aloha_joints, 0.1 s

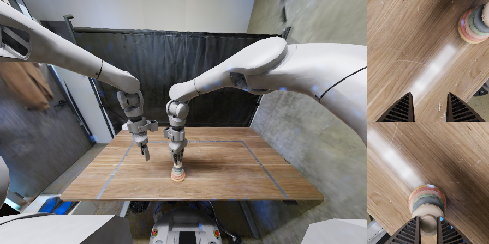R joints 44 5 -129 -73 153 -60 -21, 299 61 136, 0 0 -100, 75 -66 -1, 24. L joints -65 40 148 -109 -108 59 -8, 299 248 180, 0 0 -100, -75 -66 0, 49. Base. Camera -117 29 643, 87 0 -49, 1 -100 1
[-1.142, 0.694, 2.586, -1.900, -1.887, 1.026, -0.146, 0.41, 0.761, 0.088, -2.249, -1.278, 2.662, -1.054, -0.362, 0.20, 0.000, 0.000, 0.000]

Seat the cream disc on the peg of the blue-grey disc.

[-1.142, 0.694, 2.586, -1.900, -1.887, 1.026, -0.146, 0.41, 0.755, 0.089, -2.250, -1.277, 2.659, -1.050, -0.362, 0.14, 0.000, 0.000, 0.000]
